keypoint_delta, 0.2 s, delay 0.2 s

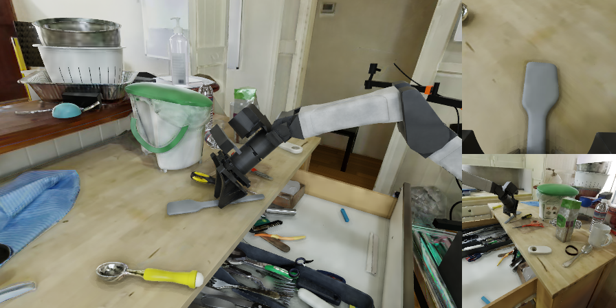R -9 399 546, -72 66 -21, -29 -1 96, 39. Camera 412, 2 44 90, 100 -4 0

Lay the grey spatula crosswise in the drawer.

R501500499491501537513503462
